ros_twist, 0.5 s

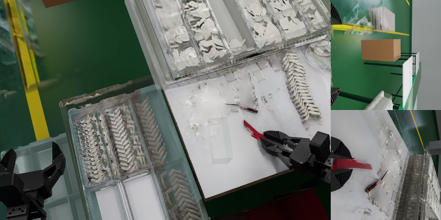R 339 -389 17, 76 47 -45, 52 -85 -1, 16. L 474 223 187, 95 -15 -28, -15 -99 2, 94. Camera 136 -1 969, 38 -13 -92, -32 -95 0

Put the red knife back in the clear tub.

right_twist: {linear: {x: -0.023, y: 0.075, z: 0.208}, angular: {x: -0.48, y: 0.53, z: 0.74}}
right_gripper: {position: 0.000}
left_twist: {linear: {x: 0.000, y: 0.000, z: 0.000}, angular: {x: 0.00, y: 0.00, z: 0.00}}
left_gripper: {position: 0.094}
